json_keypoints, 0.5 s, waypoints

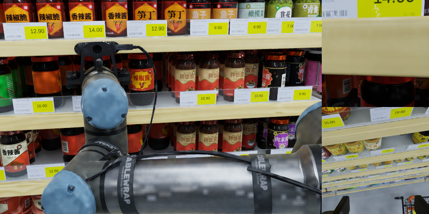R 371 -458 -124, 49 1 -87, -1 -100 -2, 88. L 434 699 86, 97 23 2, 23 -97 1, 76. Camera -376 527 236, 96 2 -29, 2 -100 -1
{"right": {"points": [313.1, -459.6, -18.6, 371.7, -404.4, -122.6, 371.0, -512.0, -124.4]}, "left": {"points": [317.0, 672.2, 83.5, 444.8, 652.6, 86.3, 423.1, 746.1, 85.6]}}

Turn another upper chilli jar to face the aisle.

{"left": {"points": [320.2, 659.2, 85.8, 445.8, 663.5, 88.4, 421.3, 733.8, 88.2]}}
